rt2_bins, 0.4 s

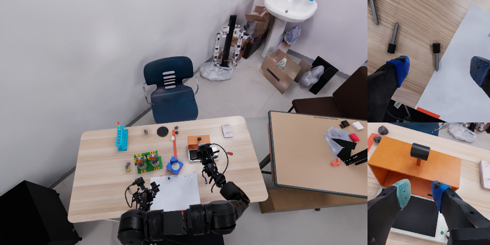R 413 -174 143, 88 6 -47, 16 -97 17, 24. L 206 185 60, 34 15 -93, 42 -91 0, 69. Camera -42 -37 1251, 50 -3 -87, -11 -99 -2

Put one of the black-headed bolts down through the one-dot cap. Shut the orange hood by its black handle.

0 134 135 135 150 118 105 190 126 127 127 125 134 130 66
